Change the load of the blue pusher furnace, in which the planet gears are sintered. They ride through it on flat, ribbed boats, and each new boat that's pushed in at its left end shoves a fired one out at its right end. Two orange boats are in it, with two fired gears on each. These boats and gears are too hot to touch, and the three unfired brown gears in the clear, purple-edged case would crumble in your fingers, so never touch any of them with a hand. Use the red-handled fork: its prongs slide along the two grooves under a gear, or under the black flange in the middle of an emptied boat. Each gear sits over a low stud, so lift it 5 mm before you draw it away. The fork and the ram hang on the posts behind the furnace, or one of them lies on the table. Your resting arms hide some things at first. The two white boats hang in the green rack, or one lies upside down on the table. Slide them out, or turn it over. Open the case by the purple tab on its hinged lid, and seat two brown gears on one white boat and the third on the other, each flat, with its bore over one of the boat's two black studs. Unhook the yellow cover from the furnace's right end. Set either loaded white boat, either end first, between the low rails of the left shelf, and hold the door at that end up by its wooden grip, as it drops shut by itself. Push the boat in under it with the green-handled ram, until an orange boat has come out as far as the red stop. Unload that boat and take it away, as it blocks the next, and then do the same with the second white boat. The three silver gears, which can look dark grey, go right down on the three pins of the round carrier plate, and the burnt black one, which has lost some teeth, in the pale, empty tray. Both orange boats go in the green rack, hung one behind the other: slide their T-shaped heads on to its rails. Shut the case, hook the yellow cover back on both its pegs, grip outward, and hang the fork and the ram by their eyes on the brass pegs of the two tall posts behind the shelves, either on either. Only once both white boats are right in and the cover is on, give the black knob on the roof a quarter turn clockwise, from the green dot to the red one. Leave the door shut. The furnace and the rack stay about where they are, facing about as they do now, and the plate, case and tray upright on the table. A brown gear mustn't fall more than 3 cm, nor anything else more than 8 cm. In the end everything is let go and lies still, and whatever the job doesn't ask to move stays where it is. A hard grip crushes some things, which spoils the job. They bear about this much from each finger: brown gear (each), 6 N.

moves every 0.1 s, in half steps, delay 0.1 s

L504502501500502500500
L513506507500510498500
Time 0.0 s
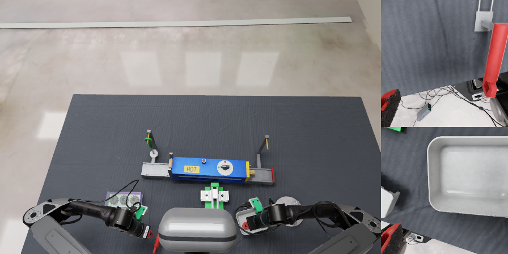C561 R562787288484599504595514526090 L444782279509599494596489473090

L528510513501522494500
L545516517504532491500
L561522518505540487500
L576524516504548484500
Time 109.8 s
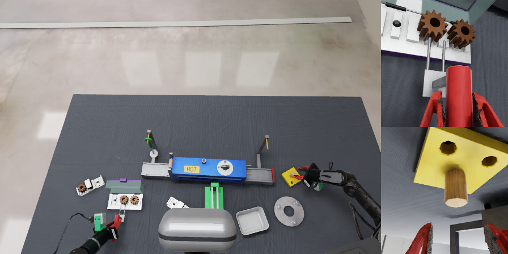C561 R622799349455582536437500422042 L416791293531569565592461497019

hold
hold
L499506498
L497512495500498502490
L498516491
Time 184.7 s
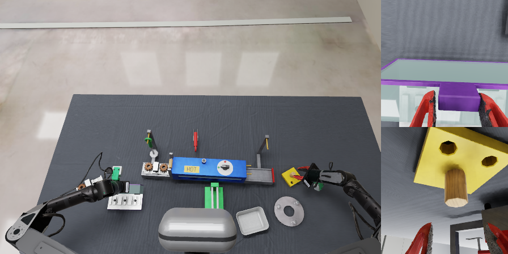C561 R622799349455582536437500422042 L415790331499594534600501498030

L499498471515500499500
L496500472510500500500
L496504472508500500500
L497504470513500499500
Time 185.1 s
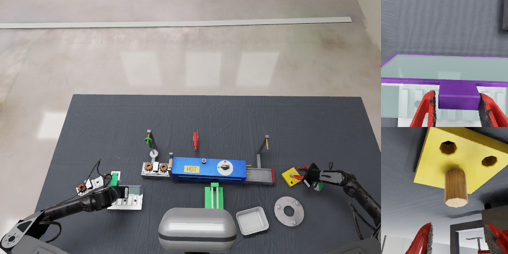C561 R622799349455582536437500422042 L415790327500591542600501498030

L497504470508500500500
L496506474506500501500
L497506479508500500500
L498508475506500499500
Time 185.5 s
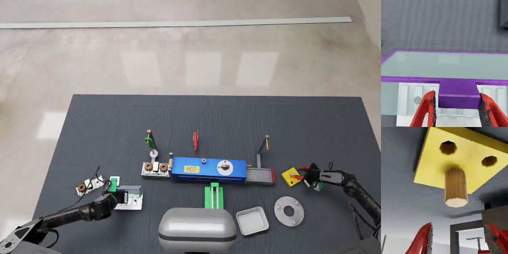C561 R622799349455582536437500422042 L415790324500587549600501498030

L496508474506500499500
L498510475506500499500
L496510472506500501500
L498512473504500501500
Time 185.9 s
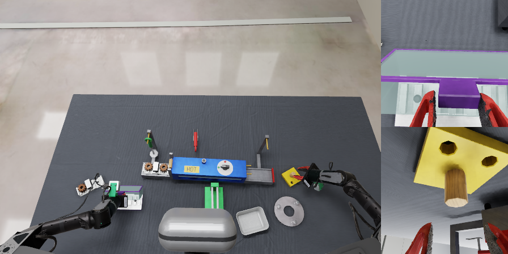C561 R622799349455582536437500422042 L415791321501583556600501498030

L498512473504500499500
L498514475504500499500
L496516472504500501500
L496516472506500501500
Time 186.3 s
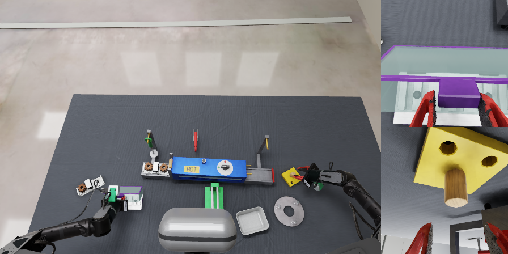C561 R622799349455582536437500422042 L415792319501579561600501497030

L498518473504500499500
L498518473504500499500
L496520474504500501500
L496522472504500501500
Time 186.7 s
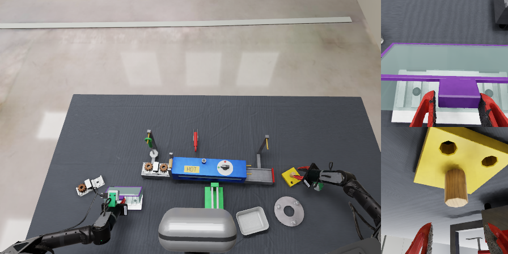C561 R622799349455582536437500422042 L415793316501574568600501497030

L496520474504498501500
L498522475502498500500
L499524477502500499500
L499522479504500499500
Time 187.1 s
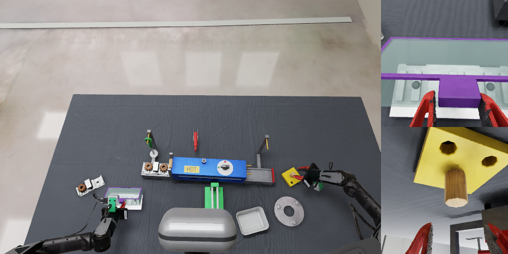C561 R622799349455582536437500422042 L415795313501570571600501497030

L499522479506500501500
L499524479506500501500
L499524479504500499500
L498524481504500499500
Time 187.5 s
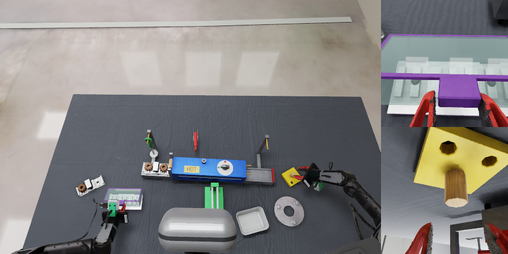C561 R622799349455582536437500422042 L415797311501565576600501497030

L498524483504500501500
L498526483504498501500
L499524485506498499500
L499526485506500499500
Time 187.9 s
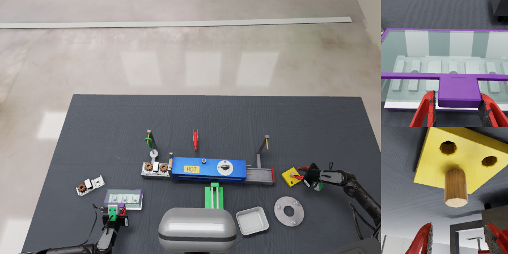C561 R622799349455582536437500422042 L415800309502560580600501497030

L499526485506500499500
L498518491
L499512494
L500504498498500500516
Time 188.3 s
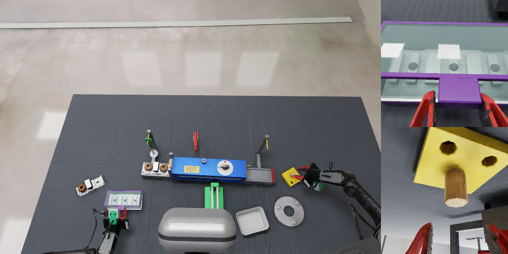C561 R622799349455582536437500422042 L415803307502557582600501497030

L498504500498500500516
L498502500500500502509
hold
hold
